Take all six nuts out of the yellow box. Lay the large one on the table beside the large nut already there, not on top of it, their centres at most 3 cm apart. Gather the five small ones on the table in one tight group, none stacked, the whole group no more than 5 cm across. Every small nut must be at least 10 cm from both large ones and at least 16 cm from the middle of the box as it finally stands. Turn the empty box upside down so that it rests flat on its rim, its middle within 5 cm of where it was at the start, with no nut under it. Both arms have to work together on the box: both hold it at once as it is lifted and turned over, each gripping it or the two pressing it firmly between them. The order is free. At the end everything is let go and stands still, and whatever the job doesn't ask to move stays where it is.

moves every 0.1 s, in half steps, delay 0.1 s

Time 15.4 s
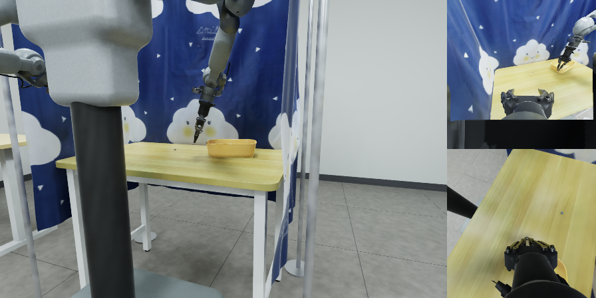C511 R465552553469595498495501600013e514417490 L364514537550558565580499440089e310470403

R459530488498506505490
R468534495499506503490
R470532494
R480528497
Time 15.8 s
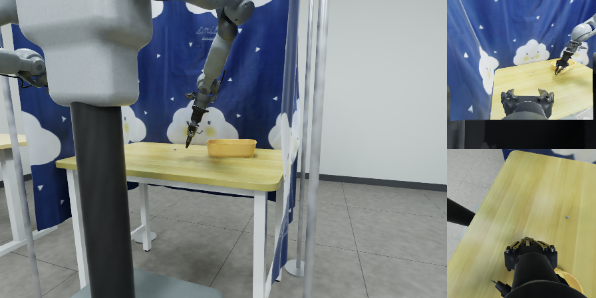C511 R456558551465594498499502600013e513423491 L364514537550558565580499440089e310470403

R487526501
R492524501e500526500
R494520502e503524497
R496516501
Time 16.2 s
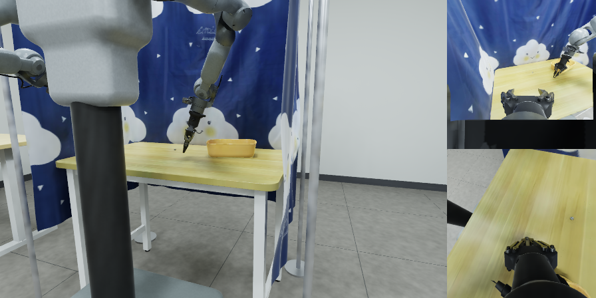C511 R453563551465594498499502600013e512428492 L364514537550558565580499440089e310470403

R503514501
R503512501
R501512504
R501512504
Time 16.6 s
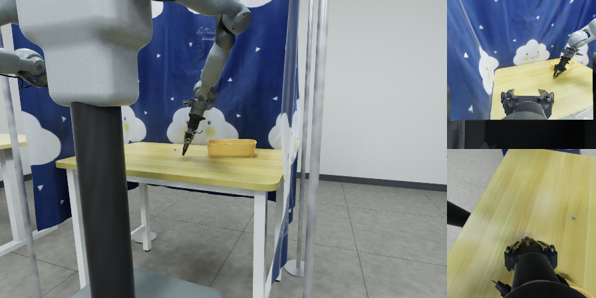C511 R453566550465594498500502600013e512431492 L364514537550558565580499440089e310470403

R501510504
R501506502e507512495
Re507508495
hold
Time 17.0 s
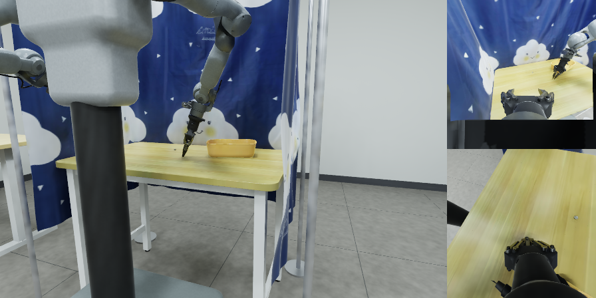C511 R452568550466594498499502600013e512432492 L364514537550558565580499440089e310470403

R505498502
R505498502
R503500503
R503500501
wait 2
